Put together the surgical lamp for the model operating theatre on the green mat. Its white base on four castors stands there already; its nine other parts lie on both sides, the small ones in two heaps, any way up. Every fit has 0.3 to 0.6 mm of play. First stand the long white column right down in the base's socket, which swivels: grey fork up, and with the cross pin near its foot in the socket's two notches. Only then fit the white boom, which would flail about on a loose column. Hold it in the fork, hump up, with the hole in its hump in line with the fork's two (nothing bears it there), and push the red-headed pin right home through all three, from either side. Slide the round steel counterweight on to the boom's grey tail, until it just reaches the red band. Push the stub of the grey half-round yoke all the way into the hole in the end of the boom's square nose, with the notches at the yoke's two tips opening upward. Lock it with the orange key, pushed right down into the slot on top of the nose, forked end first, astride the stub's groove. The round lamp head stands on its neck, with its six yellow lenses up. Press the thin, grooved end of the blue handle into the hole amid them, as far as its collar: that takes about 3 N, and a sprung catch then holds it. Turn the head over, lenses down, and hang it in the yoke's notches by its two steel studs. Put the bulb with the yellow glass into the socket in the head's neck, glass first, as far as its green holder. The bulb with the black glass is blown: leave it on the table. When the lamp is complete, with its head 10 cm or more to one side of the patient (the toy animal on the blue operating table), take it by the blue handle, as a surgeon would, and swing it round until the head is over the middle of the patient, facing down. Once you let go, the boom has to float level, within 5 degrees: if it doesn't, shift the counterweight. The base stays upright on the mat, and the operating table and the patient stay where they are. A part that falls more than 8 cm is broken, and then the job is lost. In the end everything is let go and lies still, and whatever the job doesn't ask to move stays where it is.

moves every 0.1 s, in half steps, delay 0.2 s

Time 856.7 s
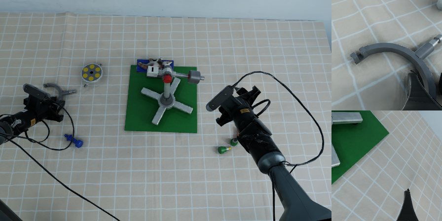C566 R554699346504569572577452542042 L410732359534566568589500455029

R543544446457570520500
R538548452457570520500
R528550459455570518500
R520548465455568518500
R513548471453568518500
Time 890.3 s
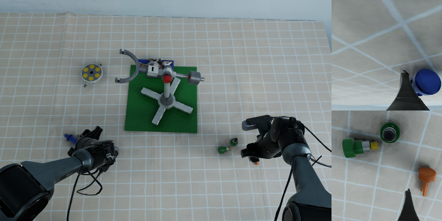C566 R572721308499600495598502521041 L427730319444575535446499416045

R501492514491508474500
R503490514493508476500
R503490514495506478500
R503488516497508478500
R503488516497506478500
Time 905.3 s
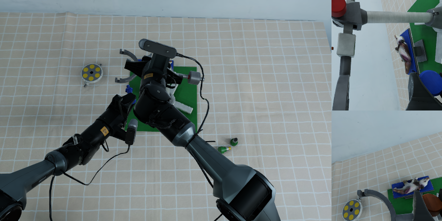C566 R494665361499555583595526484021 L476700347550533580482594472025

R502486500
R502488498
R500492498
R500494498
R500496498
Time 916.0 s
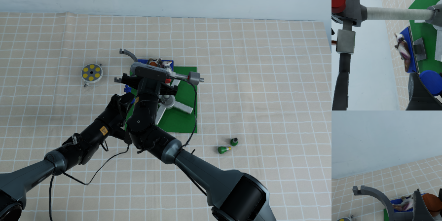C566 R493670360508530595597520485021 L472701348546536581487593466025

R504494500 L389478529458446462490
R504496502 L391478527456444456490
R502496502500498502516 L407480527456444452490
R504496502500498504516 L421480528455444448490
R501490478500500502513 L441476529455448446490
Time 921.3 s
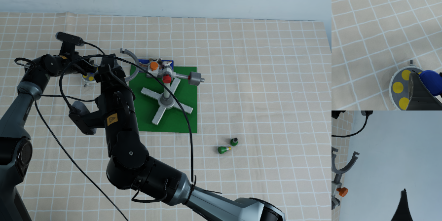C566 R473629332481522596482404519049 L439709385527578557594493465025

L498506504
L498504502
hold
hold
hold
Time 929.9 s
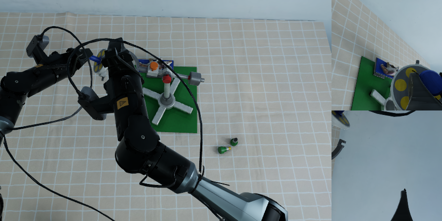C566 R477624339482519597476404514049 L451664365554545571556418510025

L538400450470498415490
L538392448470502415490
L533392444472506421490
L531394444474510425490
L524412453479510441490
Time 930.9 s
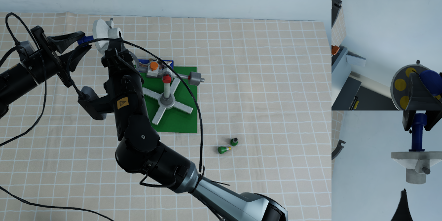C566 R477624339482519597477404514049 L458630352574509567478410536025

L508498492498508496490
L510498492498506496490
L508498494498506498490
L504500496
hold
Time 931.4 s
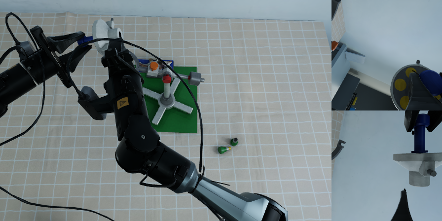C566 R477624339482518597477404514049 L458629351575508565477410538025

hold
L498504502
L498504504
L500504504
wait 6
R497502518500500496500
R496504532502500494500
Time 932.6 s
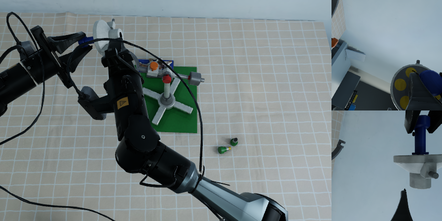C566 R477623339482518597477404514049 L459629351576508564477411538025

R494506536502500494500
R488514535
R483516529
R483514525
R485514523
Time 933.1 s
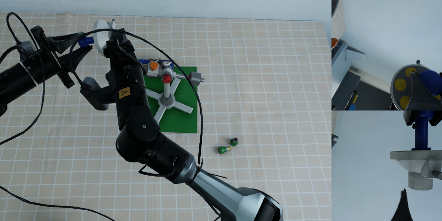C566 R478623345483517597475404512049 L459629351576508564477410538025

R487512517
R487512517
R487512517
R487512517
R489512513
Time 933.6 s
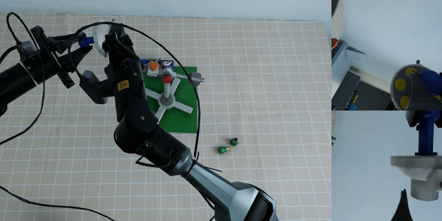C566 R477624348483517597475404513049 L459629351576508564477410538025

R488512509
R490510504
R490510504
R490510502500498498460
R490510502498498498460
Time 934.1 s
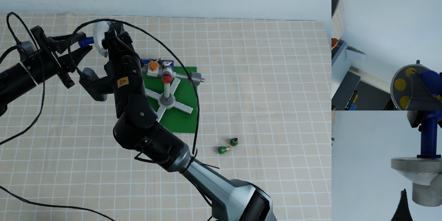C566 R477624349483517597475404513049 L459629351576508564477410538025

R492508502498498498464
R494506500500498498471
R496504500500498498471
R496504500500498498471
R496504500
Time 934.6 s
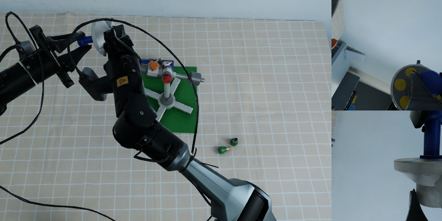C566 R476625350483518597475404513030 L458629351576508565477411539025

R496504500
R496504500
R496504498
hold
hold
hold
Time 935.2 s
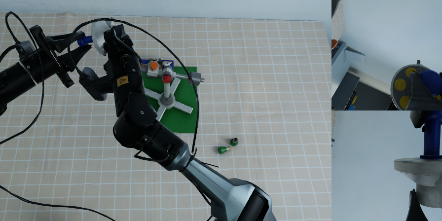C566 R476625350482518597474404513030 L458630352575509565477411539025

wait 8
L502498498500500500518
L502498498502500500518
R500510506501502486490 L481498481500500500515
R503508514503502474490 L458498466
R505518522506504452490 L441504481492496490500
R510534532505506432490 L430508505485492485500
R512542535504506422490 L440526549473490477500
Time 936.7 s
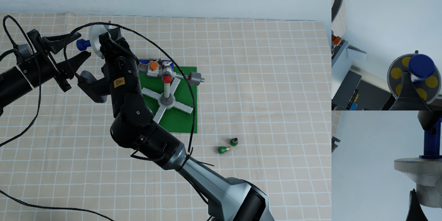C566 R474629351483520597461409511030 L455629347576508564477410538042

R518538535504504420490 L454544578465490472500
R522536533502504420490 L475562601460494470500
R524536533502504418490 L489572609460496468500
R517544525498502424490 L494554576471498477500
R513550517497500430490 L496532542481498487500
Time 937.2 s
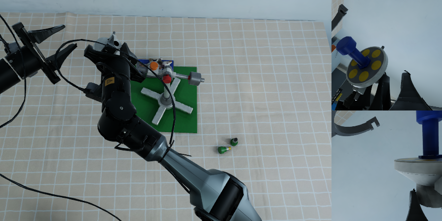C566 R472644357494527596416446510030 L447636361575508566462423552042

R511546513498500452490 L495512516492496494500
R508536510499500472490 L494504508496496496500
R511528511501504488490 L494508508494496496500
R509522514504504496490 L492508508494496496500
R509504514506504500490 L492508508496496498500
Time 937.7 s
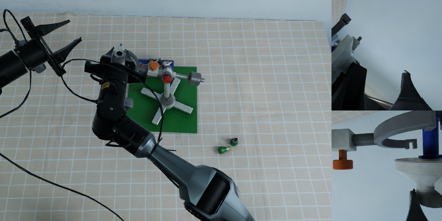C566 R472658359501533594403478509030 L447639365575508565459428556042

R510490509506502504490 L494508506
R512478507506502504490 L494508506
R514474505506504504490 L496506504
R516468505506504506490 L498504502
R516468505506504506490
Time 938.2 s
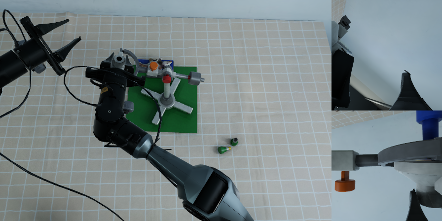C566 R471663360501534594402481508030 L446640366574508566457429557042

R516472505506504506490
R512476503504504504490
R508482502
R504490500
R504498500
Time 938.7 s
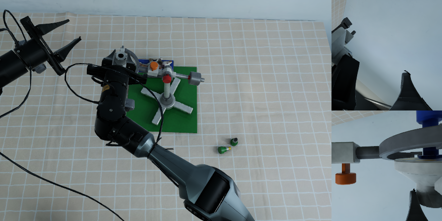C566 R472659361502531595403478509030 L446640366574509567457429557042

hold
hold
hold
hold
hold
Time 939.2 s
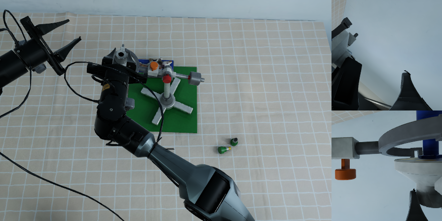C566 R473659361502531595403478510030 L446640366574509567457429557042

hold
R500504502502500500490
R498508504
R498512504502498502490
R496514504
R494516504
R492512504
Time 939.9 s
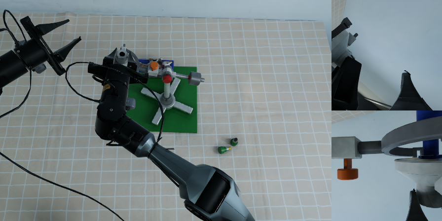C566 R473660361503531595403478510030 L446640366574509567457429557042

R492510502
R492510502
R492510504
R492510504
R492510506
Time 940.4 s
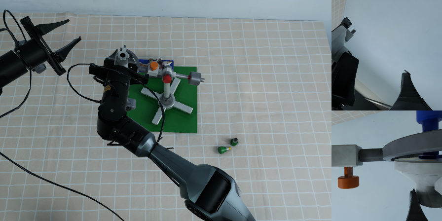C566 R473662361503530595403478510029 L446640366574509567457429557042

R490510506
R490512504504498502490
R486512501508498502490
R486516499508498500490
R486516497508498500490
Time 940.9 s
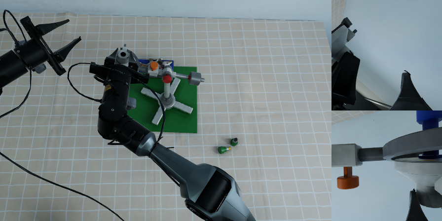C566 R474662362503528596403477510029 L446640366574509567457429557042

R486514497506498500490
R486512495
R486510495
R486512495
R486510495
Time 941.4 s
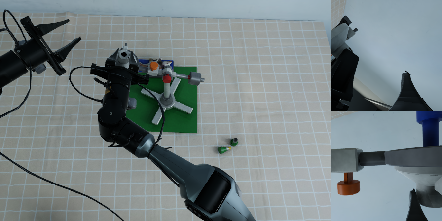C566 R474662363505524597403477511029 L446640366574509567457429557042

R486510495
R488508497
R490508498
R494506500
R498506500
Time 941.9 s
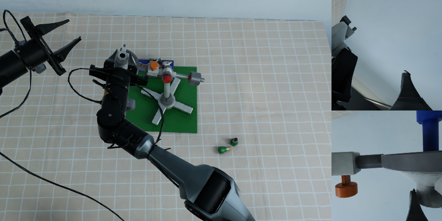C566 R472663362503524597403476509029 L446640366574509567457429557042

R500504500
hold
hold
hold
R500502500
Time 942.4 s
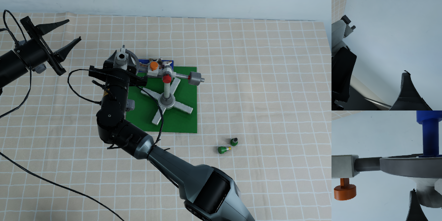C566 R472664362503524597403477509029 L446640366574509567457429557042

R498502498
R498504498
R498504498
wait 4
R502502500
R502504500504500502490
R504506500506502502490
R506506500506504502490
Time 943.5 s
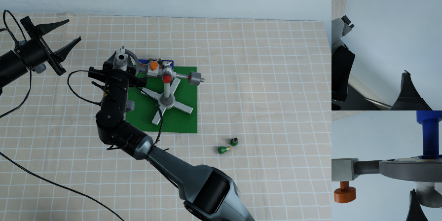C566 R472665362503524597403477509029 L446640366574509567457429557042

R506498500506504502490
R506496500
R504496500
R504498500
R504498500
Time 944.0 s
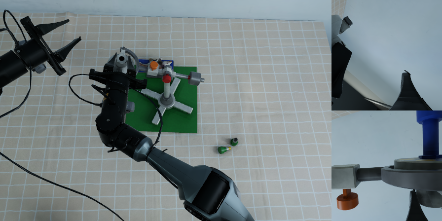C566 R472666362504521598403476509029 L446640366574509567457429557042

R504496500
R504496500
R502498500
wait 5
R502502500502502500490
R502504500506502498490
R498508500
R496512500
R496514502
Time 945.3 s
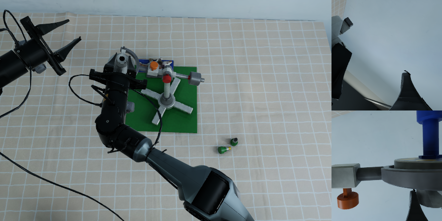C566 R472666362505519598403476509029 L446640366574509567457429557042

R496516502
R496514502
R496514500
R496514500
R496514500
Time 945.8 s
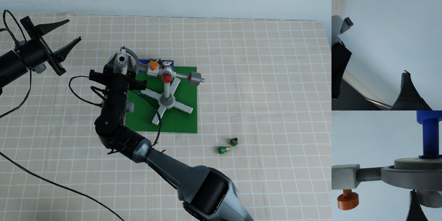C566 R472666362505518598403476509029 L446640366574509567457429557042

R496514500
R496512500
R498512500
R498508500
R500506500
R500502502
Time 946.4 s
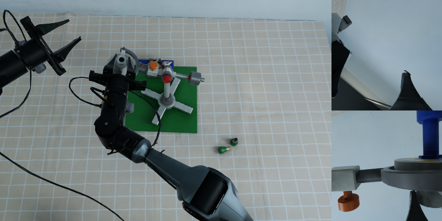C566 R472667362505518598403476509029 L446640366574509567457430557042

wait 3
R502494500502500502490
R504490498506502502490
R506486498508502500490
R506484496510504500490
R508482496510504500490
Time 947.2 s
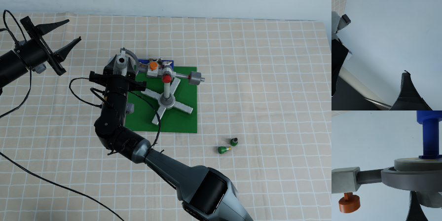C566 R472667362505517598403476509029 L446640366574509567457430557042

R510478496510504500490
R508484498506502502490
R508488500
R508488500
R508488498506502504490
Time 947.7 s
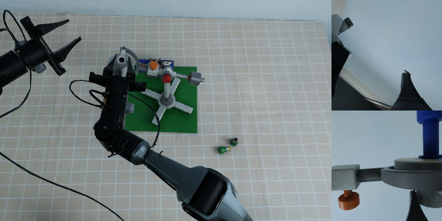C566 R472667361506513599403476509029 L446640366574509567457430557042

R506488496508502502490
R506488496508504500490
R506488498506504498490
R504490498504504494490
R504492502500502494490
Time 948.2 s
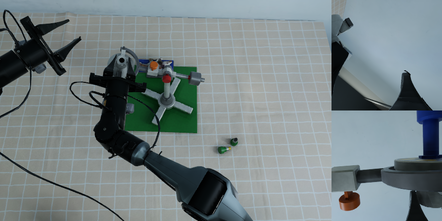C566 R472666361506510599403476509029 L446640366574509567457430557042

R502492504498502492490
R504492504496500496490
R504492504494500498490
R502494502494498504490
R504494504494498508490
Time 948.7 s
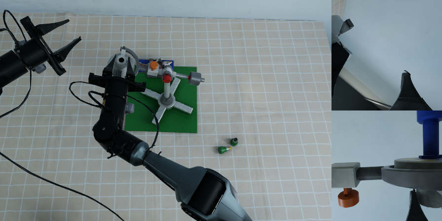C566 R472666361507511599403479509029 L446640366574509567457430557042

R504494504498498510490
R506492502500498510490
R504494500504500508490
R504494498508502506490
R504494498510502502490
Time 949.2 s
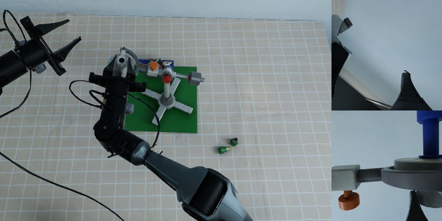C566 R472667361506512599404475509029 L446640366574509567457430557042

R502494498508504498490
R504494502502502496490
R504496504496502496490
R504496504
R502496502
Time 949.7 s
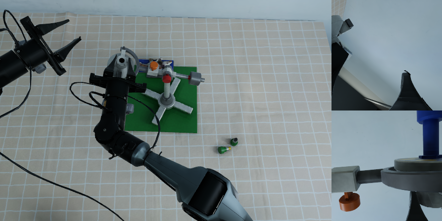C566 R472666361506510599404475508029 L446640366574509567457430557042

R502496502
R502496502
R502496502
R502496502
hold
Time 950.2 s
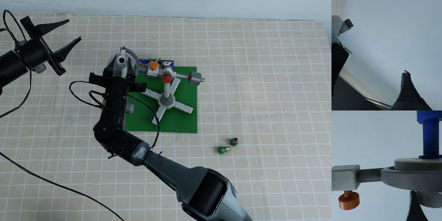C566 R472666361506511599403476509029 L446640366574509567457430557042

hold
hold
hold
R500494498510502498490
R500492494516506497490
R502492496514504499490
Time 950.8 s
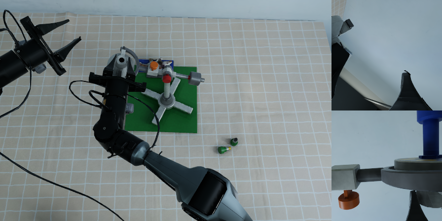C566 R472666361507510599403476509029 L446640366574509567457430557042

R502494498508502502490
R502496496
R500496494506500502490
R500498494508502500490
R500496494510502500490
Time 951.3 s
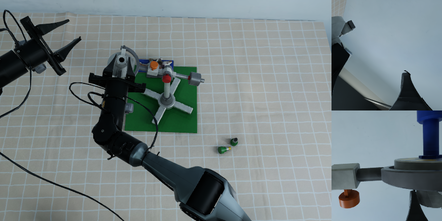C566 R472666361508506599404475509029 L446640366574509567457430557042

R500498496508502496490
R498498496506502492490
R498498498500502490490
R498498500498502490490
R498498500494500494490
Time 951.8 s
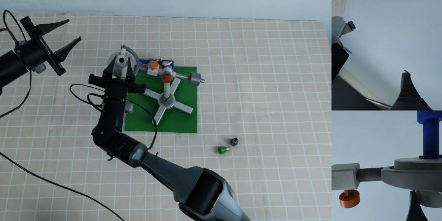C566 R472666361509503600403477510029 L446640366574509567457430557042

R500496500492498498490
R500498500494496502490
R502498500494496506490
R502498500498496510490
R502498498502496510490
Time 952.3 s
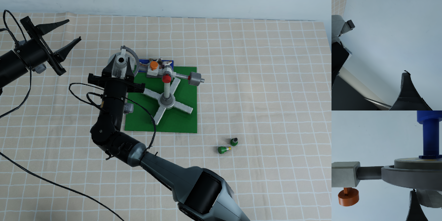C566 R472666361509507599403479511029 L446640366574509567457430557042

R502500496506498510490
R500500496510500506490
R500500496510500502490
R500498494510502498490
R498500498502502496490
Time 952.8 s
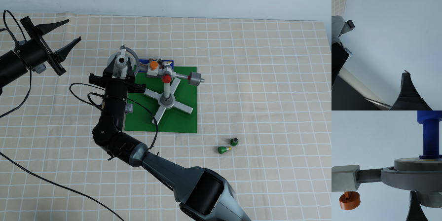C566 R472666361508504600404474509029 L446640366574509567457430557042

R500500500496500494490
R500500500496500496490
hold
hold
hold
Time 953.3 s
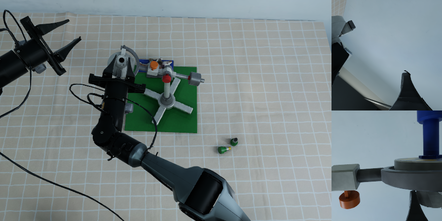C566 R472666361509504600403476510029 L446640366574509567457430557042

hold
R500496498502502498490
R500492496504504498490
R502492498504504502490
R504494500502502504490
R502496498
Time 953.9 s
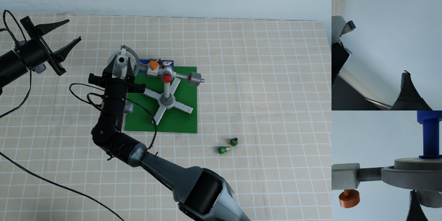C566 R472666361510504599403477510029 L446640366574509567457430557042

R500496496506502504490
R500496494508502502490
R500498494510502502490
R500498496508504496490
R498498496506504494490
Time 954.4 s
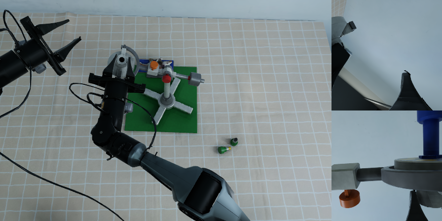C566 R472666361510502599404475510029 L446640366574509567457430557042

R498498498502504492490
R500498500498502492490
R500496502494500494490
R500496502492498498490
R500498502492498504490
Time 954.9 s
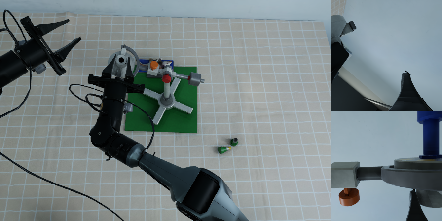C566 R472666361511502599403479512029 L446640366574509567457430557042

R502498502494496510490
R504498500501496512490
R504498500503496512490
R502500498508498510490
R500502496510500508490
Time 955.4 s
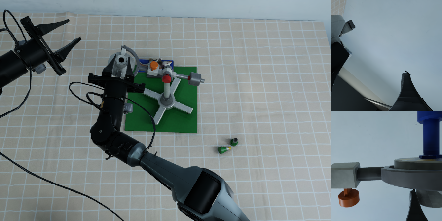C566 R472666361510505599404476511029 L446640366574509567457430557042

R500500496512502501490
R500500496512504497490
R498500498504502496490
R500500500496502494490
hold
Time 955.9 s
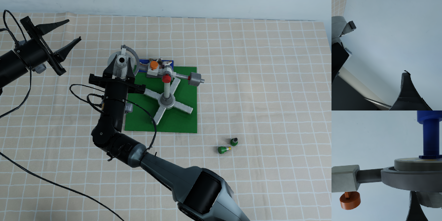C566 R472666361510500599404475510029 L446640366574509567457430557042

hold
hold
hold
hold
R500496498502502500490
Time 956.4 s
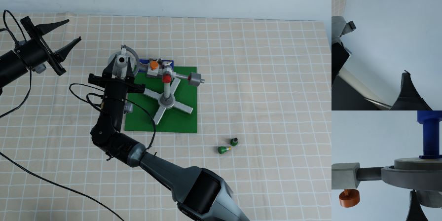C566 R472666361511503599403477511029 L446640366574509567457430557042

R500492498
R502494498502502502490
R504494500500500504490
R504496498502500506490
R500498496506500506490
R500498496508502504490
R500496496508502500490
